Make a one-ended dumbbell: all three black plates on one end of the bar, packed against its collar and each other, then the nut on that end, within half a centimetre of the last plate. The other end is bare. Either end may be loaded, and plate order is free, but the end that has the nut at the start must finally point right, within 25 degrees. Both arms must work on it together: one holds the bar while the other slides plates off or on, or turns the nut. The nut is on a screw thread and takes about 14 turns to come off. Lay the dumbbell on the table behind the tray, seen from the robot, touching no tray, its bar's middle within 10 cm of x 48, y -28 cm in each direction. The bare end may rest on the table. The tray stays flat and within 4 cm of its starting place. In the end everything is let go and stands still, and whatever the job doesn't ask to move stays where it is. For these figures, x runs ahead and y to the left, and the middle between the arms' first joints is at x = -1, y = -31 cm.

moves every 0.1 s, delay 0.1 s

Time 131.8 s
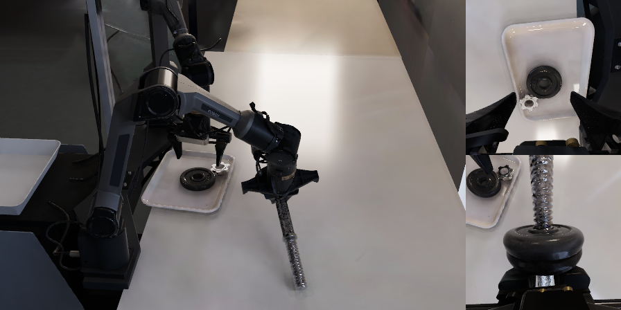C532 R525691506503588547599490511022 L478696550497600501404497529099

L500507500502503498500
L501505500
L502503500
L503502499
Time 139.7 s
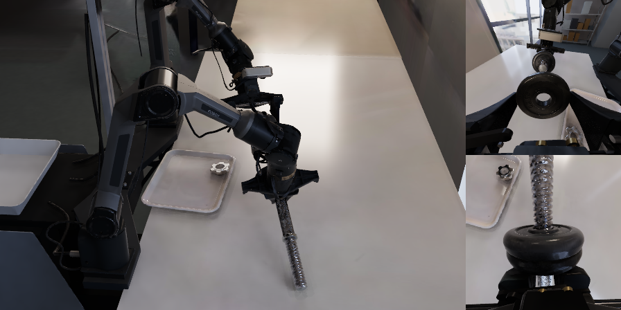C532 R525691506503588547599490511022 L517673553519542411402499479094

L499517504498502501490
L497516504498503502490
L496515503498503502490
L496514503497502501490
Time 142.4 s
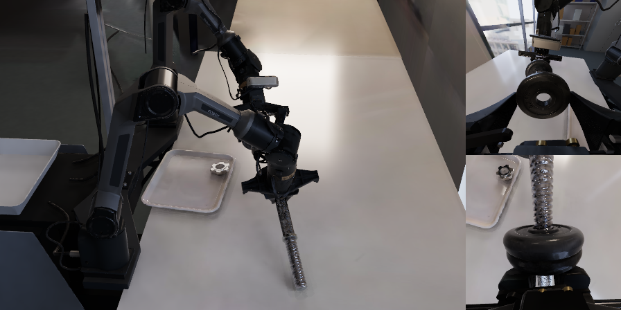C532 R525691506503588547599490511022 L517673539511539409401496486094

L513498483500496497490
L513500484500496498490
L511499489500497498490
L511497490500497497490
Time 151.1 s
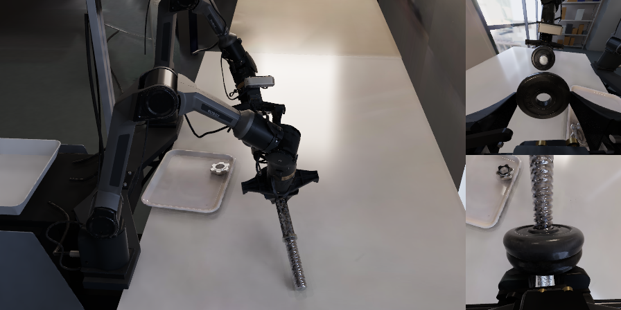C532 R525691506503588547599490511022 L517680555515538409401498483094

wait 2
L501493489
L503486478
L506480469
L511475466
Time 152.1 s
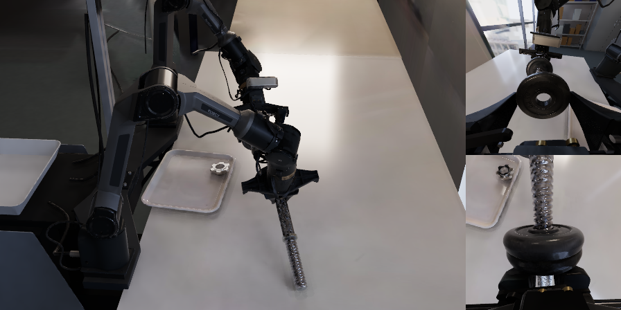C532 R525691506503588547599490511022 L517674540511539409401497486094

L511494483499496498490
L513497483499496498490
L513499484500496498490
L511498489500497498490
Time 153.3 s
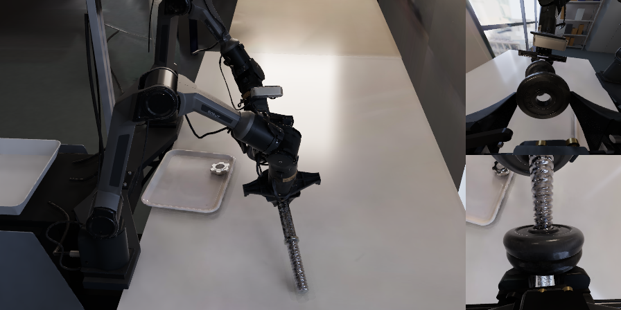C532 R526692504505589545599489510022 L520676532514539409401497484094

R496499507 L506496493
R496498507 L506495493
R496498506 L506495493
R496498506 L506495493
R496498506 L506495493
R496498507 L505495494
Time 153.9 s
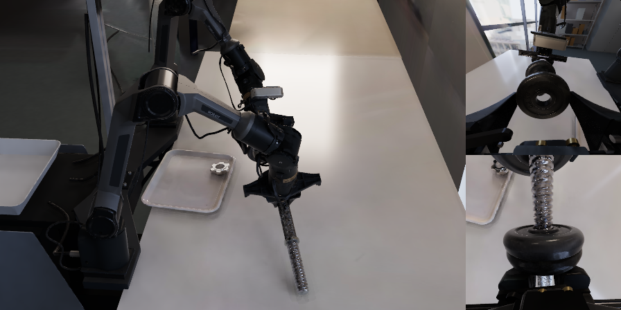C532 R526692503506589545599489510022 L520676532514539409401497484094

R495498507 L505496494
R495498507 L505496494
R496498507 L503492503
R495498507 L502489511
R495498508 L500488520
R496499505 L498487526
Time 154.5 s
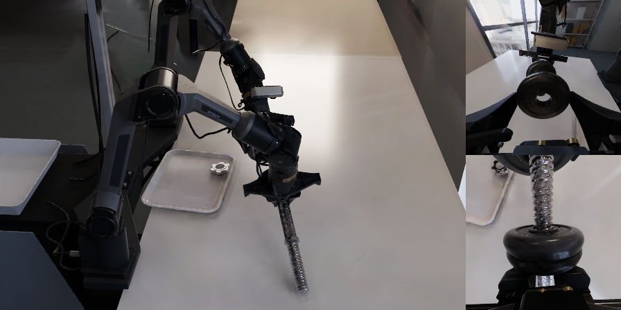C532 R525691506504588546599490511022 L520675534515539409401498483094

L495495531
R503500493 L494503533
R506501489498503498490 L493508532
R506502490498502498490 L493509528
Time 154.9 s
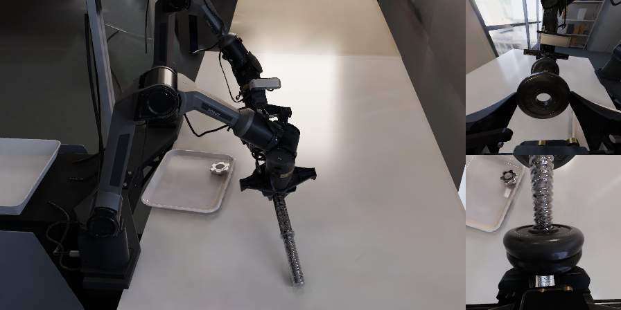C532 R523691508502588548599491513022 L519676544515539409402497482094

R505502493 L494507522
R503502496 L496503514
L496503512
L496504511
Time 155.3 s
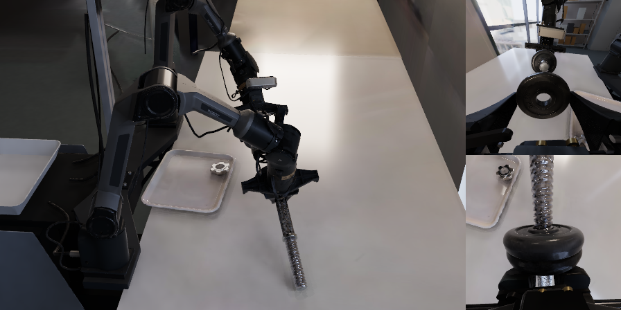C532 R525691506504588547599490511022 L518678550516538409402499482094

L496505511
L496505510
L496505510
L495505510
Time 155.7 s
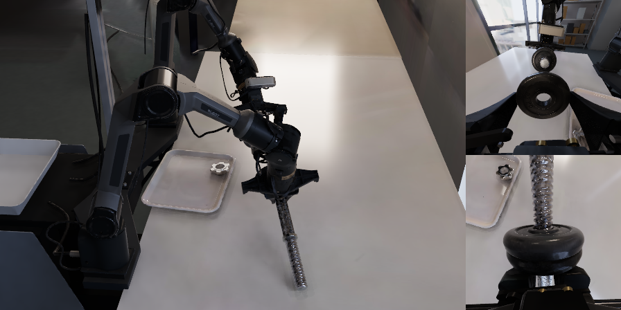C532 R525691506504588547599490512022 L518679552516538409402499482094

L495505510
L495504508
L496502505
L496501502
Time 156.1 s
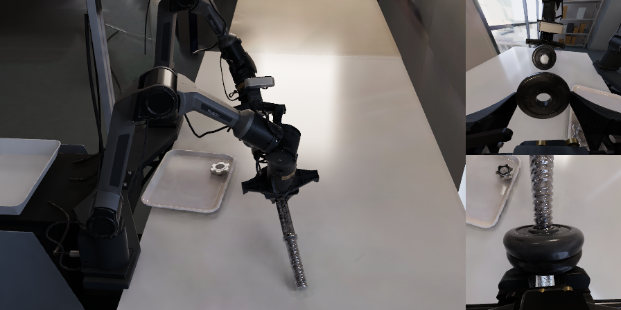C532 R525691506504588547599490512022 L517680555516538409402500482094

L496501501
L496501501
L496501501
L497500501
hold
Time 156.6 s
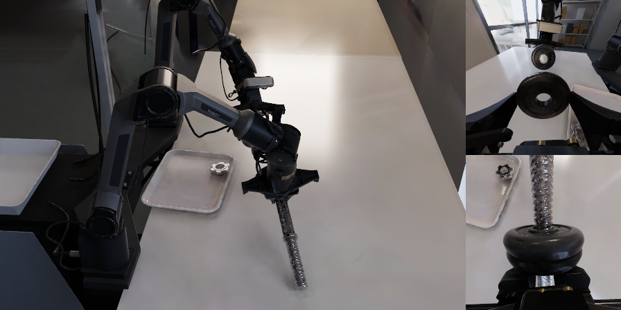C532 R525691506504588547599490512022 L517680555515538409401499483094

hold
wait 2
L502492489
L503485478
L506479469
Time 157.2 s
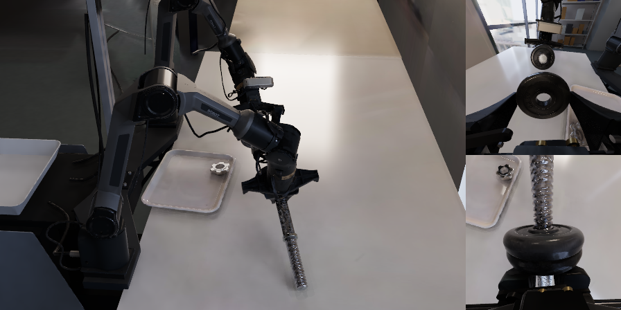C532 R525691506504588547599490512022 L516680553514539409401497484094

L510473466
L513473466500497499490
L513475468500496499490
L512481478500496498490
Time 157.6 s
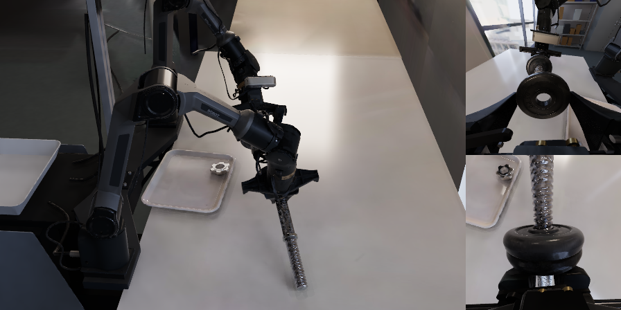C532 R525691506504588547599490512022 L516674542512539409401497486094

L512488482500496498490
L512494482500496498490
L512495486500496498490
L512497487499497498490
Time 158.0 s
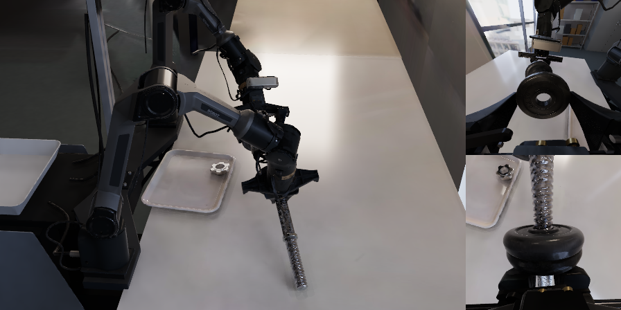C532 R525691506504588547599490512022 L517673537512539409401497485094

L511498487500497498490
L511497490500497498490
L512497490500497497490
L511497489499497497490
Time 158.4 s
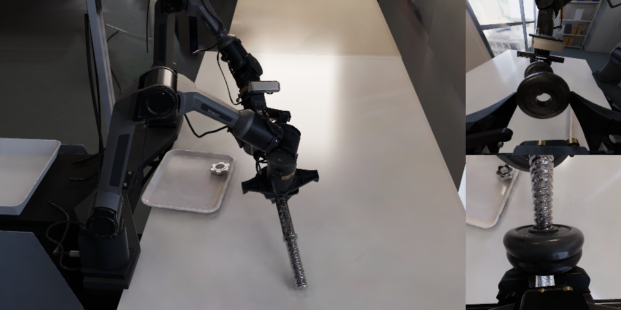C532 R525691506504588547599490512022 L518674534512539409401496485094

L511497490500497497490
L511497489500497497490
R499499501 L510496488500497497490
R498498503 L509496487499498497490
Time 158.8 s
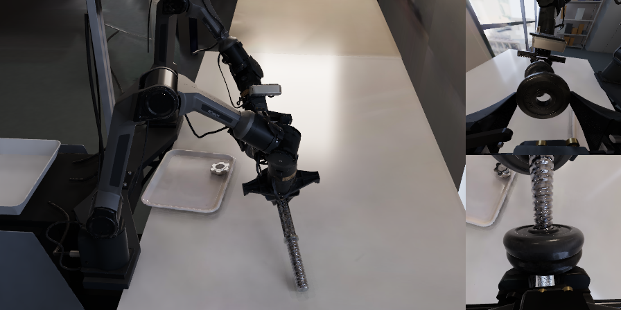C532 R526692505505589546599489511022 L519675532514540409401496484094

R497498504 L508495489499498497490
R497498505 L507495491
R496498506 L506494492
R496497506 L506494492
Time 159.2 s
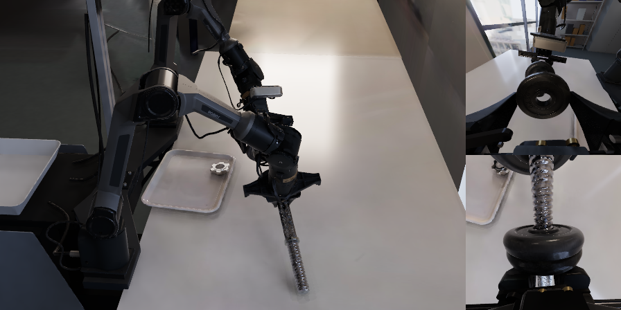C532 R526692504505589545599489510022 L519676532514539409401497483094

R496497506 L506494493
R496498506 L506494493
R496498506 L506494493
R496498507 L505494493
R496498507 L505494494
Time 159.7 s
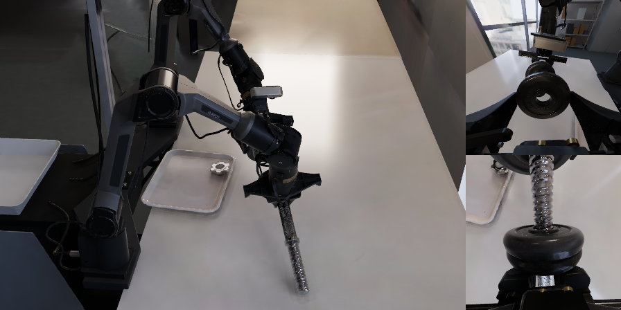C532 R526692503506589545599489510022 L520676531515539409402497483094

R496498507 L505495494
R495498507 L503491503
R495498507 L502488511
R495498507 L501487520
R496498505 L499487527
L496496532
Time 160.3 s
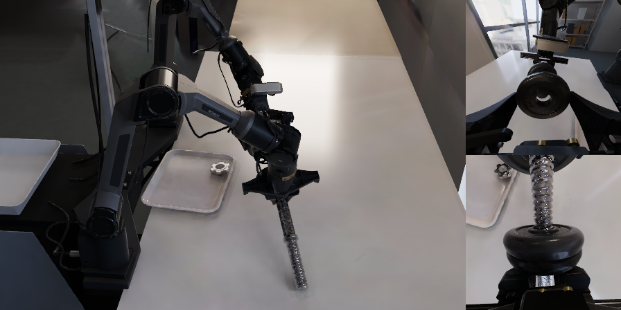C532 R524691508502588548599490513022 L520674536516539409402498482094

R503500492 L494504534
R506501490498503499490 L493509532
R505501491498502499490 L494509528
R504501494 L495507523
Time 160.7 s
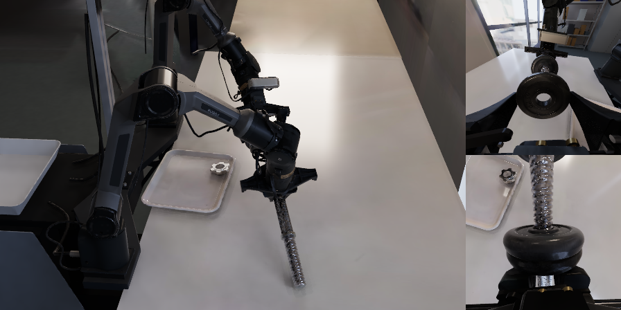C532 R524691507502588547599491513022 L518677546516539409402497481094

R503501497 L496503514
R502500500 L496504512
L496505511
L496506512
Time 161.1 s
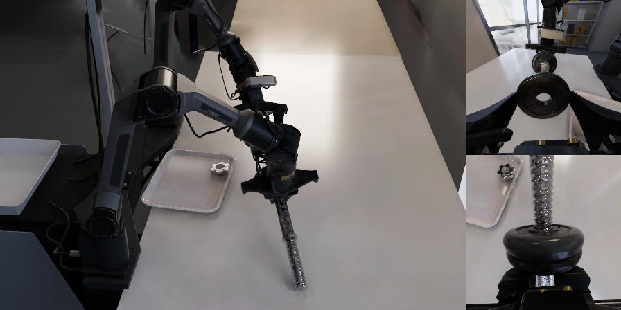C532 R524691506503588547599490512022 L518678550516538409402499482094

L496506511
L496505510
L496505509
L496505509
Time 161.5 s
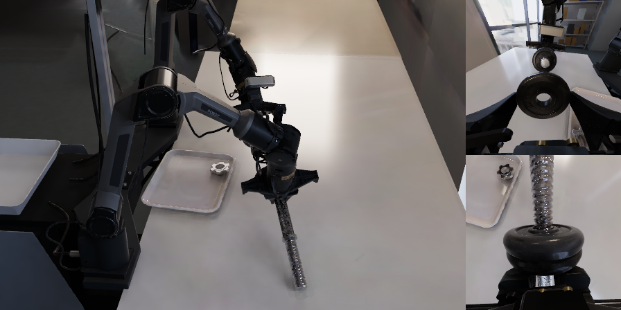C532 R524691506503588547599490512022 L517679553517538409402499482094

L496504508
L496503505
L496502503
L496501502
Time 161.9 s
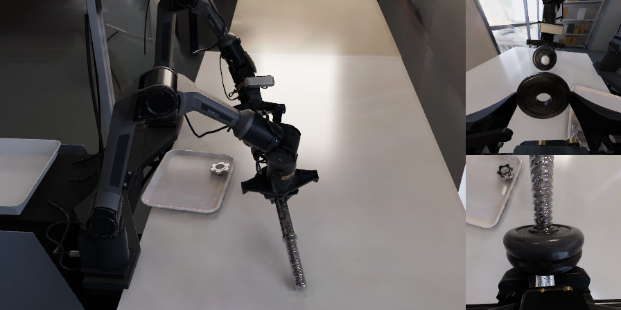C532 R524691506503588547599490512022 L517680555517538409402499482094

L496501502
L497501502
L497501501
hold
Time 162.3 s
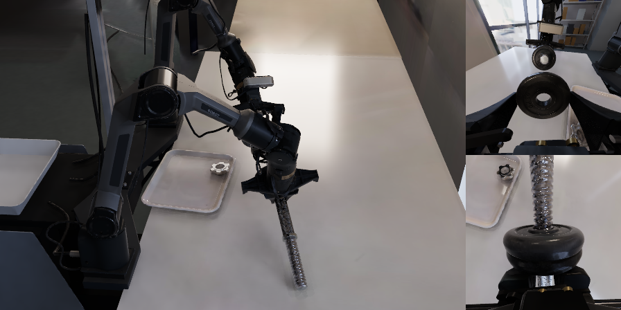C532 R524691506503588547599490512022 L517680555516538409402499482094

hold
hold
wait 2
L502492489
L505485478
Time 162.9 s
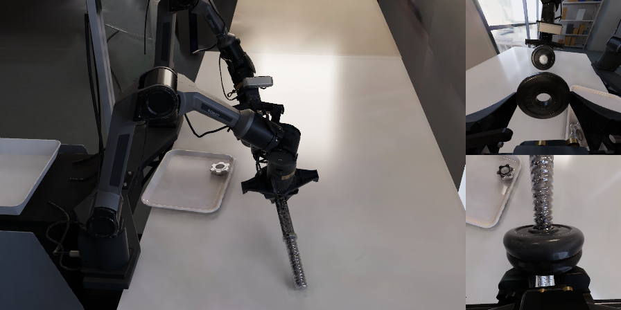C532 R524691506503588547599490512022 L516680555516538409402498482094

L507479469
L512473466
L514473467500497499490
L515475469500497499490
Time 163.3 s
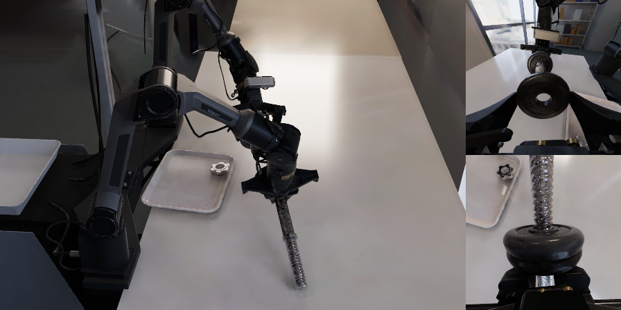C532 R524691506503588547599490512022 L517675545512539409401497485094

L513482478500496499490
L512489482500496498490
L511494482500496498490
L513497482500496498490
